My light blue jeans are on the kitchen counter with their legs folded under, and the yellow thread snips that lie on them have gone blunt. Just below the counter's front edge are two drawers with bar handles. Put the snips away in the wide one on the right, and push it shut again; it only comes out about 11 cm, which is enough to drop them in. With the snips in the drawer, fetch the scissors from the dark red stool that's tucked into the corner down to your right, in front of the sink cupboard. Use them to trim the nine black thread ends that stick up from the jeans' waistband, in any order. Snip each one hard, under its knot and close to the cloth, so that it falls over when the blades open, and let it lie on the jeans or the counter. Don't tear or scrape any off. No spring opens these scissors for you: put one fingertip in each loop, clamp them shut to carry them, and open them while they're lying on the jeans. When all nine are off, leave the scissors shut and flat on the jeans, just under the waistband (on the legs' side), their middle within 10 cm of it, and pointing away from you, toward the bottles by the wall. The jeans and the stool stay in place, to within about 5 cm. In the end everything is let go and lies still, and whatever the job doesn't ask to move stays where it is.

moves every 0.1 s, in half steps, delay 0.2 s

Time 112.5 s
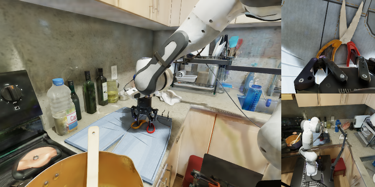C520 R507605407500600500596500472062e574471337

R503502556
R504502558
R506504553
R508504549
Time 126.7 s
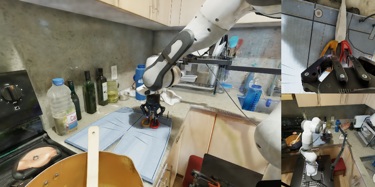C520 R519604412500600500597500474026e578470335

R526490406
R524498430
R518502455
R512502473
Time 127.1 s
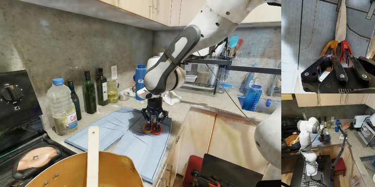C520 R520604400500600499597499475026e579467327

R506500482501506502514
R505500484498506501512
R506500482498506501512
R504498482498506501505
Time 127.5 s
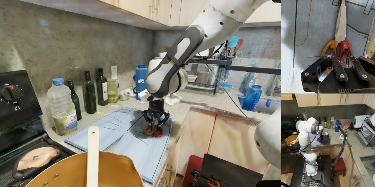C520 R522604397500600500597500475029e579466325

R504500482498506501505
R505500484500506503505
R505500484500506503523
R506500488500504500518
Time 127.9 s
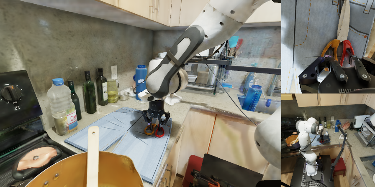C520 R522605397500600500597500475041e579466325

R506498495500504500516
R507496502500504500506
R509496508
R509496515
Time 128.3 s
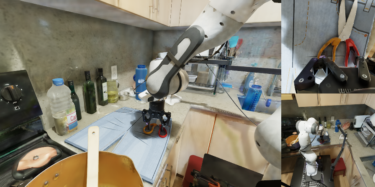C520 R522605396500600500596500474062e579466325

R507496512
R505496509
R502496506
R502496506
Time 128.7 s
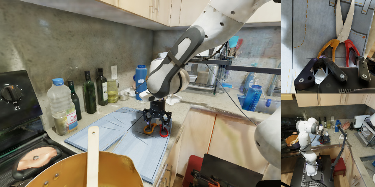C520 R523605397500600500596500473062e579466325

R502496506
R501496504
hold
hold
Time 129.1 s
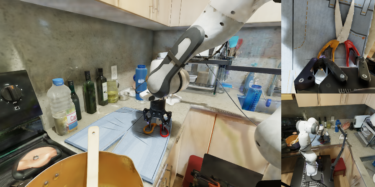C520 R523605398500600500596500472062e579466325

hold
hold
hold
hold
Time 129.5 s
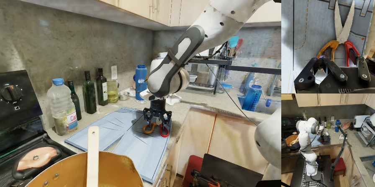C520 R523605399499600500596501472062e579466325

hold
hold
hold
hold
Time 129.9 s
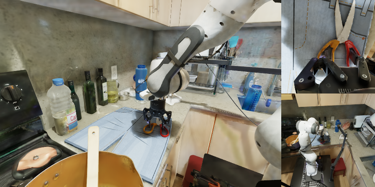C520 R523605398500600500596500472062e579466325

hold
R507504509
R514506517
R519506531
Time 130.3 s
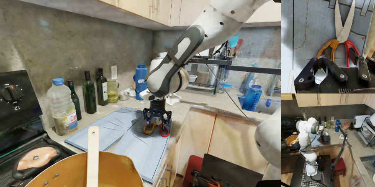C520 R523604398500600500596500472062e579466325

R522506541
R521506550
R520506555
R517508555
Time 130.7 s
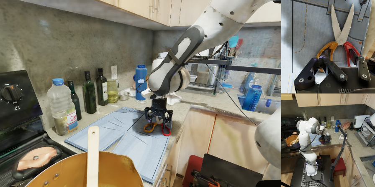C520 R525604402500600500596500472062e579466326

R517508550
R515508542
R511506534
R510504523
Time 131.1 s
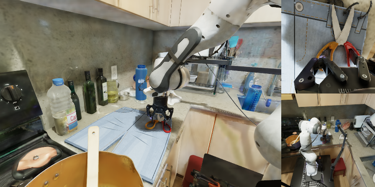C520 R527604408499600499596501471062e580467330

R508502517
R507502509503498498460
R508502507503498498460
R508502507503498498460
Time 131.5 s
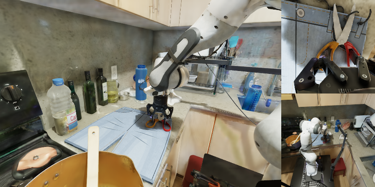C520 R528604411499600499596501471060e580468332

R508502507503498498460
R508504507503498498460
R508506507503498498460
R508506507503498498513
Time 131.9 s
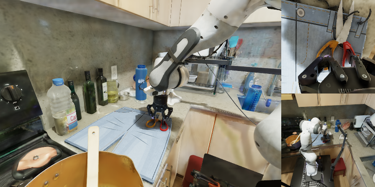C520 R528604411499600499596501471041e580468332

R506508505502498499513
R506510505502500499527
R505510504502500499521
R502510503502500499516
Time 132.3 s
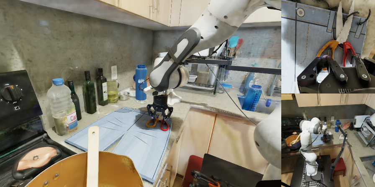C520 R528604411499600499596500473051e580468332

R500508503502500499506
R500506503
R497502502
hold
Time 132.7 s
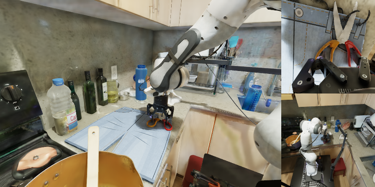C520 R529605411500600499596500474072e580468332

R497500502
hold
hold
hold
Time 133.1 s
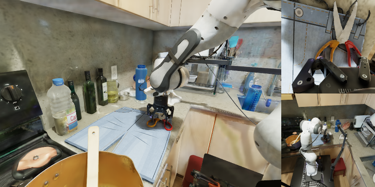C520 R529605411500600499597499474072e580468332

hold
hold
hold
hold
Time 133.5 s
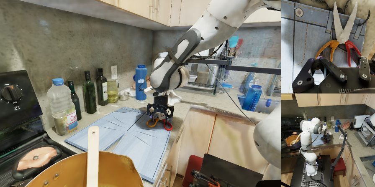C520 R529605411500600499597499474072e580468332

hold
hold
hold
hold
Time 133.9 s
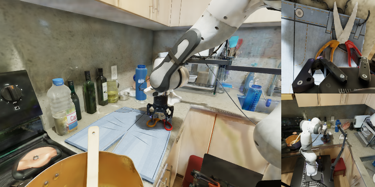C520 R529605411501600500596499473072e580468332

R499502498501500502484
R499502496501500502484
R499500496501500502471
R501500494498500501481
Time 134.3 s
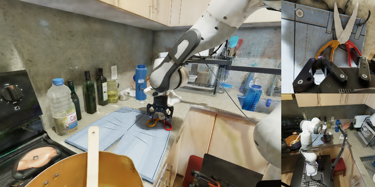C520 R528605411500600500596500473063e580468333

R501500494498500501460
R502498493498500501460
R502500493498500501462
R500502490498500501473
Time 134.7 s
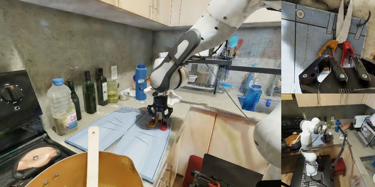C520 R528605412500600500596500473032e580468333

R501502492498500501473
R501500492498500501473
R498492478
R497484467
R503484439
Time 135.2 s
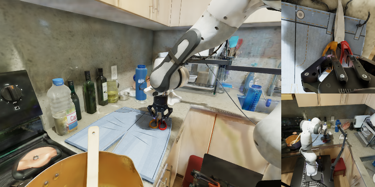C520 R528604412500600500596500472027e580468332

R510484416
R518484402
R523484396
R522490417504496499490
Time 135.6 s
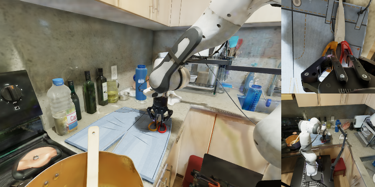C520 R527604404499600498596500471026e580467328

R520498441506496498490
R515500468504496499490
R511504484
R505504491503498500514
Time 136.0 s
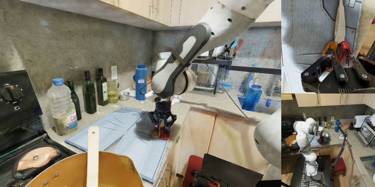C520 R529604392500600499596500472026e580464319

R504506492500498500511
R504506492500498500511
R504506492500498500505
R504504492500498500506
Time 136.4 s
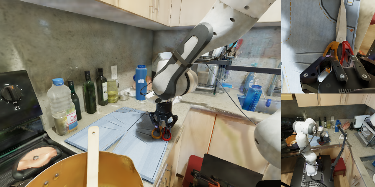C520 R530605392500600500596500472035e581464317

R504506492500498500506
R504506495500498500523
R505506496500498500518
R507506502500500500515
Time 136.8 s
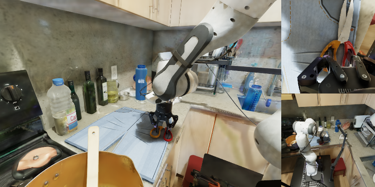C520 R530605391499600500596500472045e581464317

R507502512500500500505
R507498522
R508498529
R507498528
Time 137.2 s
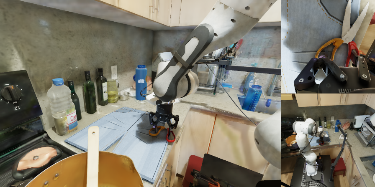C520 R530606390500600500596500472062e581464317

R504498525
R500498523
R499498521
R499498521
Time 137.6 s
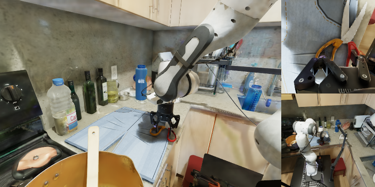C520 R531606391500600500596500471061e581464317

R499498521
R498498520
R497498515
R497498512
R496498511
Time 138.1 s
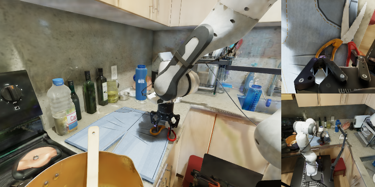C520 R532606392499600500596501471061e581464318

R497498510
R498498507
R498498507
R500498503
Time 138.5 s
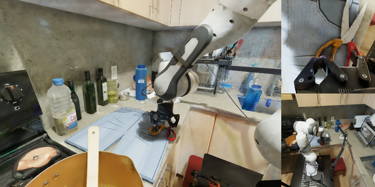C520 R531606393499600500596501472061e581464319

hold
hold
hold
hold
